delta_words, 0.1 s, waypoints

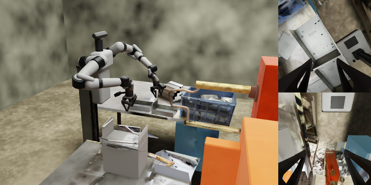R -69 694 1592, -1 100 -1, 33 1 94, 89. L 170 770 2027, 18 97 -15, -82 7 -56, 59. Camera 938, 0 34 94, 100 0 0

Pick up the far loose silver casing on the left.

R left 1 down 1 near 2 L right 15 down 16 away 13 tipnear 3 ccw 10 close 7
